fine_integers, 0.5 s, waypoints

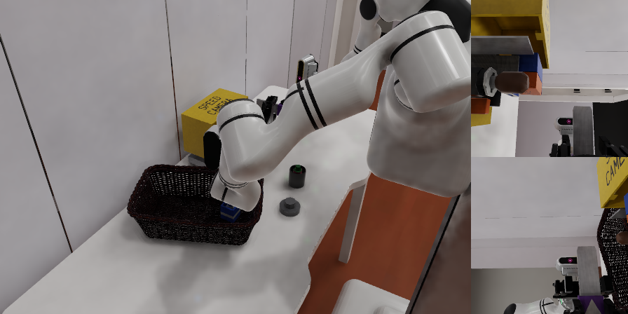R 310 -68 223, 25 97 2, 1 1 -100, 29. L 338 -47 225, 23 -97 0, 0 -1 100, 42. Camera -50 783 731, 42 -70 -58, -86 -51 0
31009,-6758,22325,-15479,1880,-2044,2935,33751,-4656,22500,15682,1789,1834,4153

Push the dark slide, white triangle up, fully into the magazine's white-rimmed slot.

31016,-6787,22315,-15475,1886,-2032,0,31650,-284,22437,15710,1786,1847,4160
